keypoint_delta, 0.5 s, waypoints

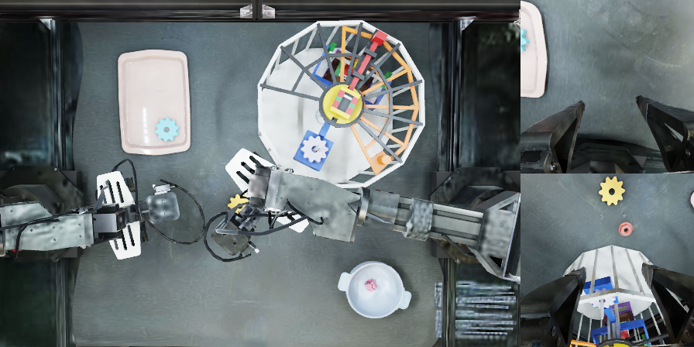R 24 709 -43, -3 100 -5, -75 2 66, 61. L -237 803 -91, 10 99 2, 23 0 -97, 60. Camera 897, 1 100 -3, 100 -1 0

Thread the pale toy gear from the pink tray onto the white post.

R442630446497501498486497499 L500500500502499495500500504
